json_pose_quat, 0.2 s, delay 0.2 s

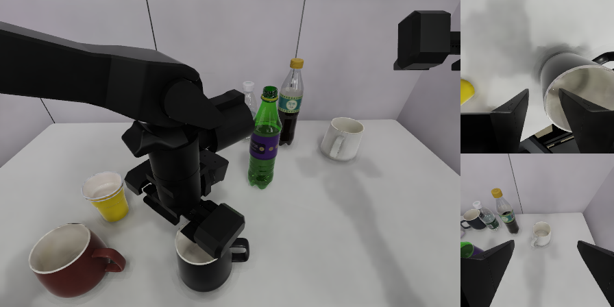R 349 -311 295, 78 -2 -62, -2 -100 0, 86. L 211 67 79, 4 5 -100, -60 -80 -7, 39. Camera 1 -7 404, 78 0 -63, 0 -100 0
{"right": {"position": [0.349, -0.311, 0.295], "rotation": [0.004, 0.901, -0.009, 0.434], "gripper": 0.086}, "left": {"position": [0.211, 0.067, 0.079], "rotation": [0.033, -0.948, 0.318, -0.012], "gripper": 0.039}}

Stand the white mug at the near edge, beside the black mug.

{"right": {"position": [0.393, -0.305, 0.253], "rotation": [-0.010, 0.936, -0.003, 0.352], "gripper": 0.041}, "left": {"position": [0.213, 0.080, 0.122], "rotation": [0.004, -0.953, 0.297, -0.052], "gripper": 0.040}}
